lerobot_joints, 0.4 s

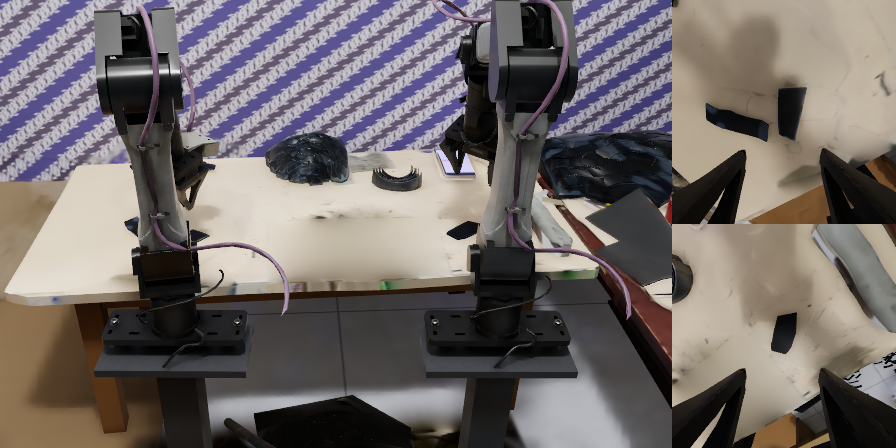R joints -1 87 65 -56 2 34, 306 -242 125, 20 -4 -98, -57 -82 -8, 61. L joints 12 81 53 -51 2 45, 267 277 100, 19 0 -98, -55 -83 -11, 61. Camera -800 3 677, 86 0 -51, 0 -100 0
{"right_j1.pos": -1.3, "right_j2.pos": 87.4, "right_j3.pos": 64.5, "right_j4.pos": -55.6, "right_j5.pos": 2.0, "right_j6.pos": 33.6, "right_grip.pos": 68, "left_j1.pos": 11.6, "left_j2.pos": 81.0, "left_j3.pos": 53.3, "left_j4.pos": -51.1, "left_j5.pos": 2.1, "left_j6.pos": 45.0, "left_grip.pos": 69}

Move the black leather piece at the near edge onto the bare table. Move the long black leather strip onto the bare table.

{"right_j1.pos": -0.8, "right_j2.pos": 91.4, "right_j3.pos": 61.1, "right_j4.pos": -49.8, "right_j5.pos": 0.8, "right_j6.pos": 42.7, "right_grip.pos": 68, "left_j1.pos": 10.2, "left_j2.pos": 84.3, "left_j3.pos": 48.2, "left_j4.pos": -42.9, "left_j5.pos": -0.2, "left_j6.pos": 52.1, "left_grip.pos": 68}
